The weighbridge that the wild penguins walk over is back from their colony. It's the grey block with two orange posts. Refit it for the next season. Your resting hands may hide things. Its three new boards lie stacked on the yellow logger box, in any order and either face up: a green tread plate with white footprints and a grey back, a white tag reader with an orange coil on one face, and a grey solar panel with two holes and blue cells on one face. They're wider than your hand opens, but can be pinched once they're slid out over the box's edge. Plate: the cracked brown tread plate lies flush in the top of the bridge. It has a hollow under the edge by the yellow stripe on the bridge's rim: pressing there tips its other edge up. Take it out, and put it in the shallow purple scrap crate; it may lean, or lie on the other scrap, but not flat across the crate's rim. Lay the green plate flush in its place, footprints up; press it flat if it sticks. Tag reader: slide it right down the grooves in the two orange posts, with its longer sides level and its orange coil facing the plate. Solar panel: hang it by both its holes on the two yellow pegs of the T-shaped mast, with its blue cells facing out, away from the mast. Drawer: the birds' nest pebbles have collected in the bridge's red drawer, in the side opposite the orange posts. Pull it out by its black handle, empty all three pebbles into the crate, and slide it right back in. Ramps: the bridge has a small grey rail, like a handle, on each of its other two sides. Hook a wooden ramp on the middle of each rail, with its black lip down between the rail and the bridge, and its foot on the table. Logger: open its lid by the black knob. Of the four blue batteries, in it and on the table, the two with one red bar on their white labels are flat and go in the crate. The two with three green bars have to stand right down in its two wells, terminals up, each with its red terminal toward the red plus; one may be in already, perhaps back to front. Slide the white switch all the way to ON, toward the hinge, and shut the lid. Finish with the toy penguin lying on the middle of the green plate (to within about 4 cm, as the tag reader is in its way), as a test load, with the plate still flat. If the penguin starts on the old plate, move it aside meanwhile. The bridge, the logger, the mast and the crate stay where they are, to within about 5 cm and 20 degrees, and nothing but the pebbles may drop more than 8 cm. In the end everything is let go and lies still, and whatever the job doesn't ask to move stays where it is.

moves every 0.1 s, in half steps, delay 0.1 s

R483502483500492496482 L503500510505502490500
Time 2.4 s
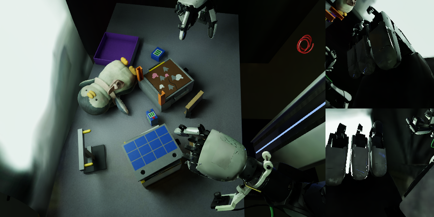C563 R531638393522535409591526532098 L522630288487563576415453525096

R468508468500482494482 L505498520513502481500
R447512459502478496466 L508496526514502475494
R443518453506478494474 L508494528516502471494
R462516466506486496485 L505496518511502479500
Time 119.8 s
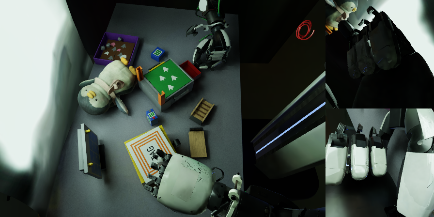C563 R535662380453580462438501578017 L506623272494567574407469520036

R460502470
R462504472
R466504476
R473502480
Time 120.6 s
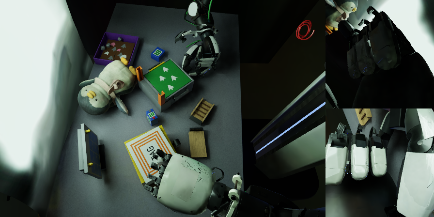C563 R525662372453579461437501578017 L506623272494567574407469520036

R488502493
R485502491
R485502491
R490502493
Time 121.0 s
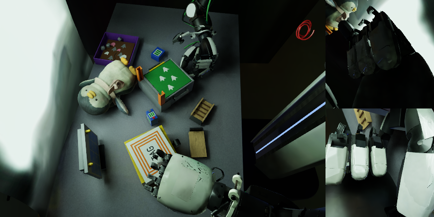C563 R523662371452579461437500578017 L506623272494567574407469520036

R492502497
R496502498
R496502498
R496502498
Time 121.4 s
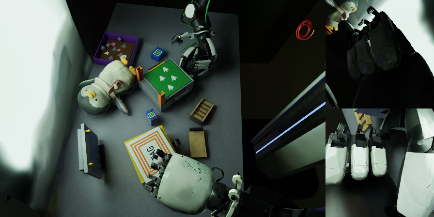C563 R522662370453579461437500578017 L506623272494567574407469520036

R496502498
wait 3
R498500498500500500527
R498500498500500500527
R498500498500500500520
R500506504502500502513
R498506506502502502509
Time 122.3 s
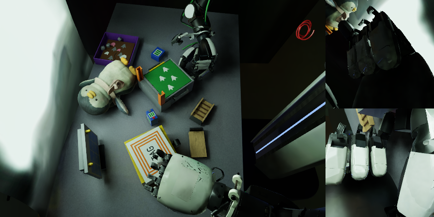C563 R522661369453579460437502577030 L506623272494567574407469520036

R497506508502502500507
R497506508504502500505
R496506506504502500505
R496504506502502500505
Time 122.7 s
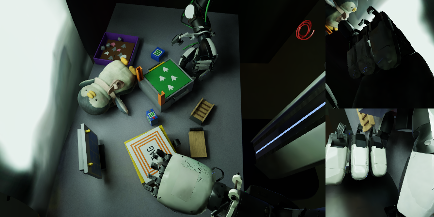C563 R522661369453578459437502577033 L506623272494567574407469520036

R509492513502500500505
R519480521502500500505
R531472522500498500505
R543466521498494498500
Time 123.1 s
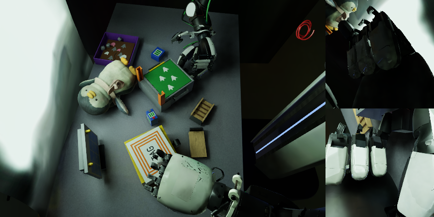C563 R521660371450578463440499580034 L506623272494567574407469520036

R537480512498494496500
R524488503498494496500
R520494497496494498500
R520496495496492498500
